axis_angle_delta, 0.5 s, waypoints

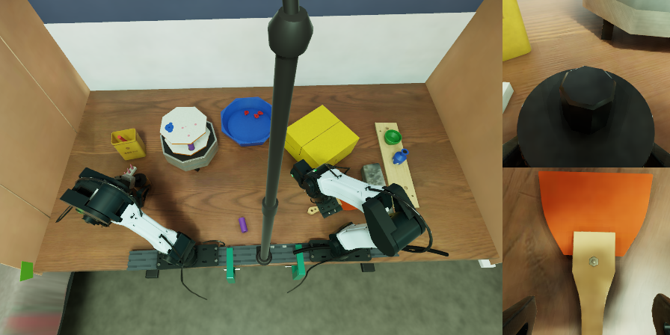R 167 -239 50, 14 -41 -90, -96 -29 -2, 73. L 267 448 28, 83 -38 -41, -42 -91 0, 58. Camera -189 46 992, 47 -1 -88, -4 -100 0

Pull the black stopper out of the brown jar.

right position: 0.3 2.3 0.2; rotation: 0.05 -0.26 0.96 15.3; gripper: 7.4
left position: 0.2 -1.7 4.3; rotation: 0.45 -0.16 -0.88 4.3; gripper: 4.0
